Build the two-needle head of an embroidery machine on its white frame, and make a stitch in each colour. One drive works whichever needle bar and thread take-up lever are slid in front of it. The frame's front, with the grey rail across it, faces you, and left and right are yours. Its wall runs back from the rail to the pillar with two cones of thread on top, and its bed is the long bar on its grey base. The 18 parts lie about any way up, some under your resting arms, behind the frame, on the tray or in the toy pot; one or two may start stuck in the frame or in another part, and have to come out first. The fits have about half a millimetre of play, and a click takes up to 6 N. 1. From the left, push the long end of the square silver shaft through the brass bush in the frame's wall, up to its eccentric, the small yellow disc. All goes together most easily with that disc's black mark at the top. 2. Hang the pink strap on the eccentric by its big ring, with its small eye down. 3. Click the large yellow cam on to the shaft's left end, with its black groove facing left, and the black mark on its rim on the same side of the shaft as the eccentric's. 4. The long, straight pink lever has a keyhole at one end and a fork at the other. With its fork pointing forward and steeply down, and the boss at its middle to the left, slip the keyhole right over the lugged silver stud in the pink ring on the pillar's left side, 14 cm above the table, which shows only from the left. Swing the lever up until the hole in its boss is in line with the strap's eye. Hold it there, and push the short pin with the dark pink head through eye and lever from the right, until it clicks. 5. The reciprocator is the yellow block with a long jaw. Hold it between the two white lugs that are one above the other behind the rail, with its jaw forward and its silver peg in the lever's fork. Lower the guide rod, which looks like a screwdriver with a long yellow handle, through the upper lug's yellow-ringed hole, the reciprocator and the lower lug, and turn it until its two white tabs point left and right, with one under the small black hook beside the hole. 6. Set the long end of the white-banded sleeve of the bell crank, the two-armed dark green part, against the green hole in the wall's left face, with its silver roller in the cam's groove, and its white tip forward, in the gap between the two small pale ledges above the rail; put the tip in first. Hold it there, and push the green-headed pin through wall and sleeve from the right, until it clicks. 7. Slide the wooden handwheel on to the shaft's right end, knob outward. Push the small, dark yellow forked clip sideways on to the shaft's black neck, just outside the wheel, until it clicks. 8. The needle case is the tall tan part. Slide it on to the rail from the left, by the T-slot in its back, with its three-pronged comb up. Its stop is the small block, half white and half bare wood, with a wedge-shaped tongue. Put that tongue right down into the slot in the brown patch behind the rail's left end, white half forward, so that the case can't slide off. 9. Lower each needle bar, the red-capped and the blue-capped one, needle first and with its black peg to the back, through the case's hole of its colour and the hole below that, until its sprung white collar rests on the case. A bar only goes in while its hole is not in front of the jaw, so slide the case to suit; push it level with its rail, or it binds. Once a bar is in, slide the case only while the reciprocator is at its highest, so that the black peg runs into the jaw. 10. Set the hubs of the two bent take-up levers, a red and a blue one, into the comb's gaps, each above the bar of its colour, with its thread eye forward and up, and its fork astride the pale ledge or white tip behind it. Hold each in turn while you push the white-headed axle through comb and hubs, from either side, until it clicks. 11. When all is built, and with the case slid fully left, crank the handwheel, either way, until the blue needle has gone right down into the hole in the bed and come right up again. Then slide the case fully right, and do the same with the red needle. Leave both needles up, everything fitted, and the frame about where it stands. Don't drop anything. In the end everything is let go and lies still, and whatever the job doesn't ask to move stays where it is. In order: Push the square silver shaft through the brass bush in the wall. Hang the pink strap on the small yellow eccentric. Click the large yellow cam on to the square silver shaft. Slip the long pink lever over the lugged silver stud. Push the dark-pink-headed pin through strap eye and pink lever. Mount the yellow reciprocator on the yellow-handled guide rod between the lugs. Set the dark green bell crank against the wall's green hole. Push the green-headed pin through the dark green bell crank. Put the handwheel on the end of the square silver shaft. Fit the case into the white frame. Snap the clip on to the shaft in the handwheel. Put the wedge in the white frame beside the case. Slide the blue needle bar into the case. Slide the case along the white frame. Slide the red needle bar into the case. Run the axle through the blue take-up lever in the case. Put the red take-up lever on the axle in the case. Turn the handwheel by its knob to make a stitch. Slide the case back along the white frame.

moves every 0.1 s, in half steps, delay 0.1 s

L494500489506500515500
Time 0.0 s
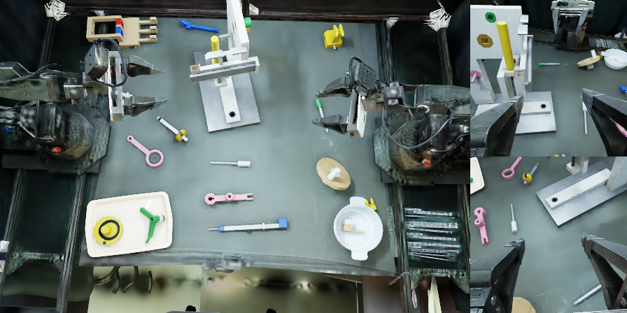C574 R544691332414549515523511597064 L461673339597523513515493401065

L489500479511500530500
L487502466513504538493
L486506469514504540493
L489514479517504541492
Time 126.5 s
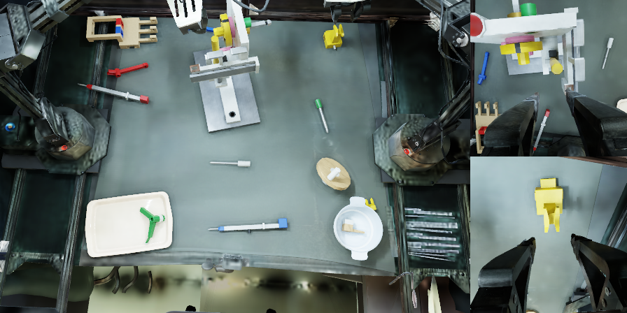C574 R573709404500600501599499514040 L483654363526596504515500401029

L510498488
L510498493
L508498494
L508496494
L509496495
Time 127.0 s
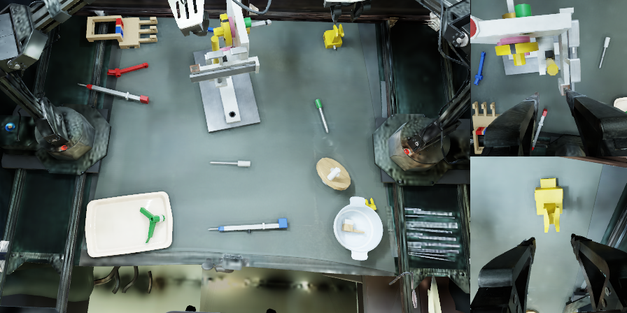C574 R573709404500600501599499514040 L484654362526596504514500401029

L505498497
L504500498
hold
hold
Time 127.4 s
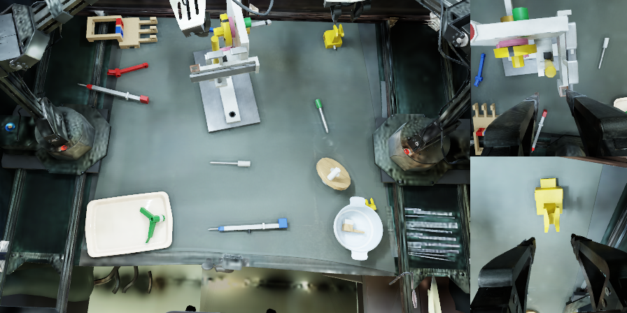C574 R573709404500600501599500514040 L485654362526596504514500401029

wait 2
L504520500
L511536499
L506536499
L504532500
L504530498
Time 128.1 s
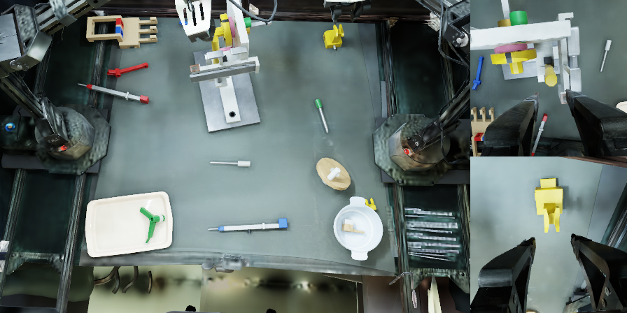C574 R573709404500600501599500514040 L487660362526596504514500401029

L504526498
L502522499
L499520498
L499516498
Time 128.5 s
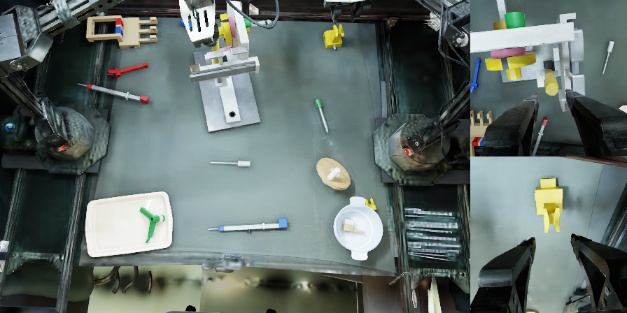C574 R573709404500600501599500514040 L488664362526596504514500401029

L499514498
L500514500
L499516498
L497510499
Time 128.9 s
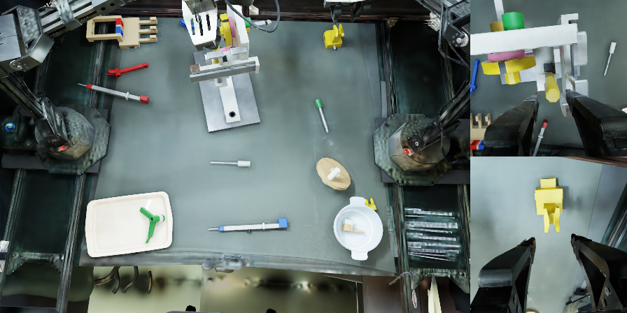C574 R573709404500600501599500514040 L489667362526596504514500401029

L497504499500500500472
L495500498499500503472
L495500498500500500485
L496500500500500500486
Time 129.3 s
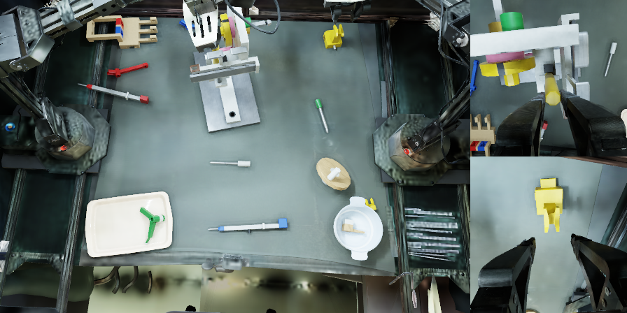C574 R573709404500600501599500514040 L489667362526596504514500401016

L495500498498500501485
L495500498
L496500500
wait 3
R500522500
R501538502
R504542498
R504544495497502499500
R506542494
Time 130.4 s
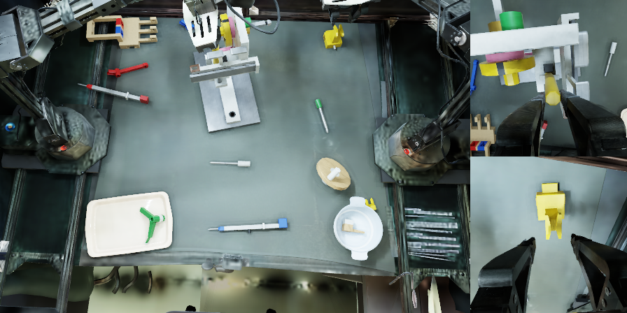C574 R573713405499600503599500514040 L489667362526596504514500401016

R506540494
R506534494
R506530494
R505528493
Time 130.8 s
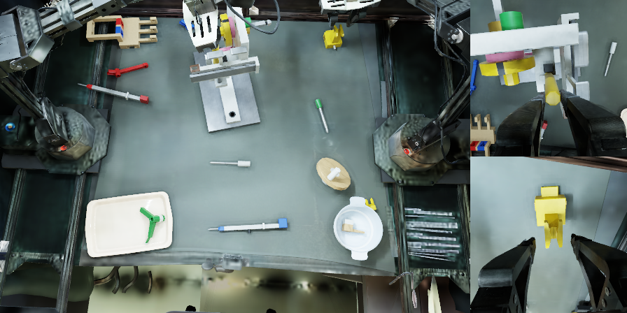C574 R573717405499600503599500514040 L489667362526596504514500401016

R506528494
R503528494
R505528493
R505522493
